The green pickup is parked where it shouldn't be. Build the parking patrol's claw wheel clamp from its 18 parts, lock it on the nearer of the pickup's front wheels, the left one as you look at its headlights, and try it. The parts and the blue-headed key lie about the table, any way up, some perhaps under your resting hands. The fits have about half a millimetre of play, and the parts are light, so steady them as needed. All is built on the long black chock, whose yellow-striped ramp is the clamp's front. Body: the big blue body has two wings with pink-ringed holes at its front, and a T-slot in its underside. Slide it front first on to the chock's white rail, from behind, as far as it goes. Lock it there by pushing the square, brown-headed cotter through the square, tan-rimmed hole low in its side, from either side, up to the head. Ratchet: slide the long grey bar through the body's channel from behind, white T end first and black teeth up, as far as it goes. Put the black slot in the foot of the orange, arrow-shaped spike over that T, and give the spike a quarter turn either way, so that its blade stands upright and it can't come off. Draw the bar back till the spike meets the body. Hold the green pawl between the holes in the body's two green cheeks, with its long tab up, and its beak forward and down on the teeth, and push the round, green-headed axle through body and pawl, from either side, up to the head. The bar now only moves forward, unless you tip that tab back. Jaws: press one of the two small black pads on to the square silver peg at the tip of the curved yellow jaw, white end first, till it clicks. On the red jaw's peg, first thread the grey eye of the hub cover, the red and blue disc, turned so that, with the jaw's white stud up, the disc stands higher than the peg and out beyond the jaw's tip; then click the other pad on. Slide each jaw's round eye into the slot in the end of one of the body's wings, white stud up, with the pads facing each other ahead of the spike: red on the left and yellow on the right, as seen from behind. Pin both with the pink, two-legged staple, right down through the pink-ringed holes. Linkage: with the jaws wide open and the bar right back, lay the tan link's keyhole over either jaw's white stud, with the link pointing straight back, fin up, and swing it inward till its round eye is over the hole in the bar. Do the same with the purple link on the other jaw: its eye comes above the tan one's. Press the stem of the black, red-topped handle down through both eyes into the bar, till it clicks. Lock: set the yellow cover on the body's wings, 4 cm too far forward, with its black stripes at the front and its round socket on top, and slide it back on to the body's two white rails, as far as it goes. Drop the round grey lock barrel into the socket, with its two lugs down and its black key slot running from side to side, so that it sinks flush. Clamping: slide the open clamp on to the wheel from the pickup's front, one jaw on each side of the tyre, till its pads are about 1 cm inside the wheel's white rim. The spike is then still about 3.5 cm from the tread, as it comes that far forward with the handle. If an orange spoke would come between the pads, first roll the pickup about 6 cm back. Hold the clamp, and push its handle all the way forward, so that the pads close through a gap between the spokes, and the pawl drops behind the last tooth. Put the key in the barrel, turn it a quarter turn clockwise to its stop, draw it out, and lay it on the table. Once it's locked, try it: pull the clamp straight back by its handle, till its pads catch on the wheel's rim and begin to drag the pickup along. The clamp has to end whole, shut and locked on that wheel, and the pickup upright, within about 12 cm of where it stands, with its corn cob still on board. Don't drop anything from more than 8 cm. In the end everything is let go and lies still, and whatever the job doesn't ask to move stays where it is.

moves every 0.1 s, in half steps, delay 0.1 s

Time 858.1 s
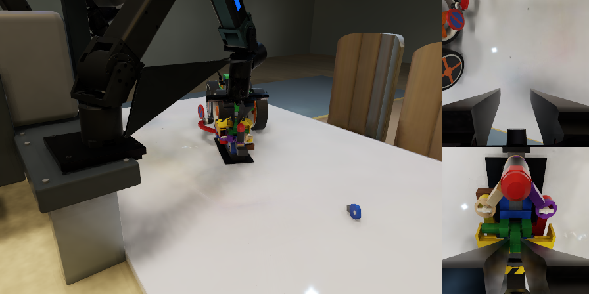C522 R510574477494595530402500481012 L423544517533591526416541463037

R496500505502498501509
R503494503
R504494501
R504494501
R504494501
R504494501
R504494501
R506496499
R504496501
R504496501
R504496501
R503496500
R503496500
R503498500
hold
R503496500
R503498500
hold
R503496500
R505478491 L520494501502514501500
R507458485 L540490501500530503500
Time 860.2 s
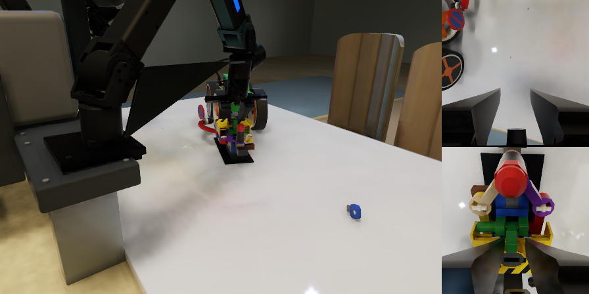C522 R509574477493595530402499480022 L424544517533591525416541464037

R516454461504502501500 L553488502500538503495
R521464440510504503500 L554490497500540503495
R516482454507502503500 L535494495500528503500
R514486457513500503500 L531496494500526503494
R506490445520498504500 L536498493499528502495
